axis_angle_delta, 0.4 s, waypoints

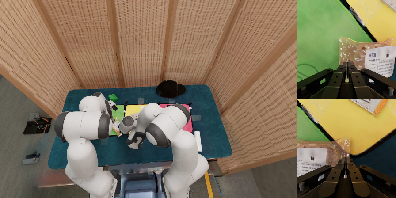R 343 133 29, 14 22 -96, -68 -69 -26, 1. L 428 224 44, -16 -17 -97, -67 -70 24, 1. Camera -98 -36 1208, 54 -3 -84, -3 -100 2

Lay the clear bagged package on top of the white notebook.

right position: 0.7 0.5 2.2; rotation: 0.31 -0.95 0.03 1.1; gripper: 0.1
left position: -1.3 -1.1 1.1; rotation: -0.58 0.81 -0.03 2.6; gripper: 0.0
